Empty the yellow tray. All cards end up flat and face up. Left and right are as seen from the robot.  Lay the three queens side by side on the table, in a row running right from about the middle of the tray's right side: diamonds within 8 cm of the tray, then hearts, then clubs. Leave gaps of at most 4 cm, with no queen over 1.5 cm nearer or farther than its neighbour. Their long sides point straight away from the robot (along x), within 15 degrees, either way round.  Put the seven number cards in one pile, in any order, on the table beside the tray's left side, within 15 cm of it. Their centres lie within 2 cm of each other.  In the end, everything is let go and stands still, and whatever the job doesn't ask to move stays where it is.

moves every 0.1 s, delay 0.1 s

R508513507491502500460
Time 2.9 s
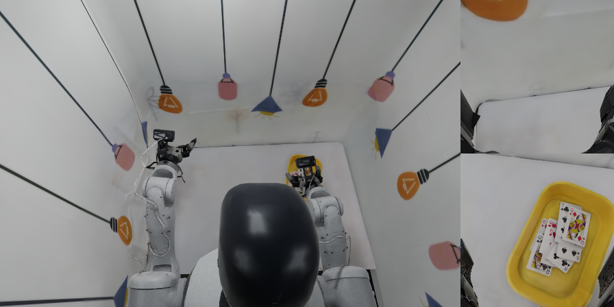C563 R569765367486557581598498518121e592760251 L446730388510526596599498490120e439756262

R517525514481505500460
R525531523469509500460
R527534526460511500470
R527532530458511500482e590413603
R545534527457511494493e555401599
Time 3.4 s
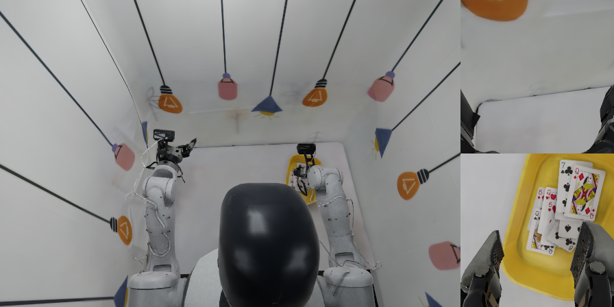C563 R577785376490594531600509503060e601747281 L446730388510526596599498490120e439756262

R544529524466510494500e510424576
R540521523476509495500e483448558
R523508516490505497500
R503501506
hold
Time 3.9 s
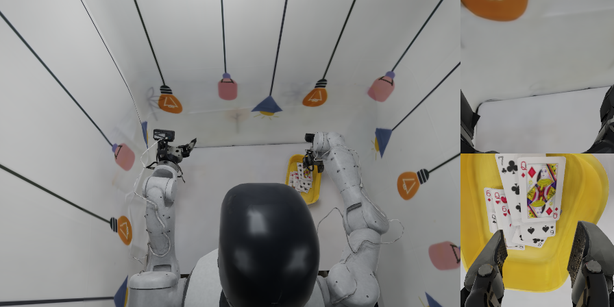C563 R588793382496600504600504492060e606726304 L446730388510526596599498490120e439756262

hold
hold
R499512498496500499500
R500525495491501499500
R500532496492501499500
R501532499495501499500
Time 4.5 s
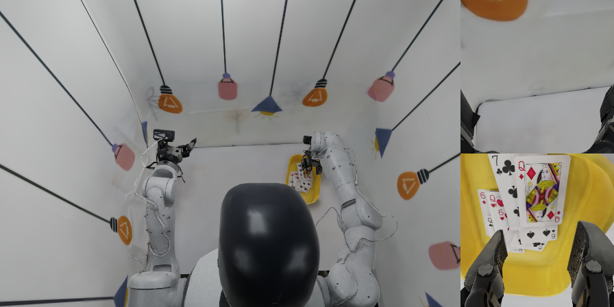C563 R588803381497600496600503491060e601726307 L446730388510526596599498490120e439756262

R500524499
R500516499
R501509500e499496503
R501507499e501495502
R505503500
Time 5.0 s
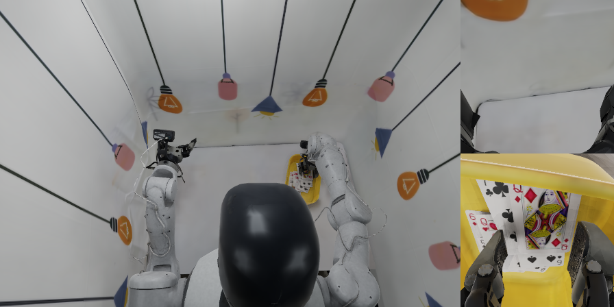C563 R587809381497600494600503491060e596725310 L446730388510526596599498490120e439756262

R504501500
hold
hold
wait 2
R499500500500500500495
R499500500500500500495
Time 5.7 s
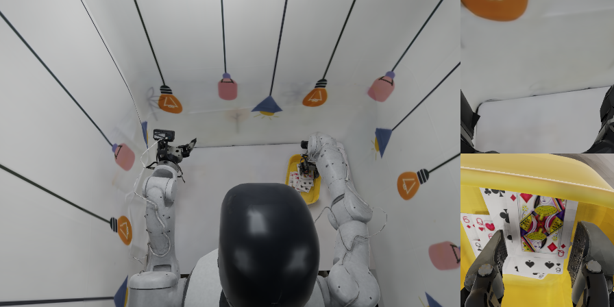C563 R588809381497600494600502491058e596725310 L446730388510526596599498490120e439756262

R498500500500500500495
R497500500500500500495
R497500500500500500495
R498500500500500500495
R499500500500500500495
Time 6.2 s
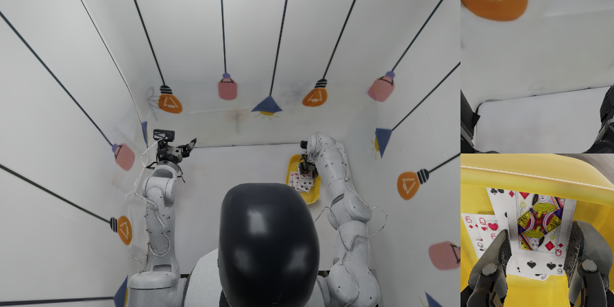C563 R587809381497600494600502491052e595725310 L446730388510526596599498490120e439756262

R499500500500500500495
R499496500500500500495
R499493500500500500508
R502495500e508494500
R503498500e506494501
